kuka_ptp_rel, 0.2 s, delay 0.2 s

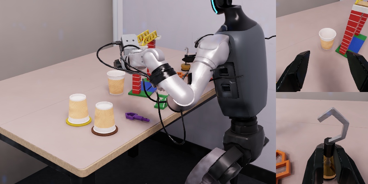R joints -17 -31 -25 22 19 8 35, 349 -320 52, 97 14 -21, 14 -99 0, 13. L joints -8 56 39 -30 -47 61 -42, 286 196 170, 75 -56 -34, -60 -80 0, 58. Camera -489 1169 564, 55 -75 -37, -80 -60 1

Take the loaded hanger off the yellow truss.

R: PTP_REL {A1 0.05, A2 0.31, A3 -0.09, A4 -0.06, A5 0.01, A6 -0.33, A7 -0.24}
R: GRIP(34.2)
L: GRIP(58.8)
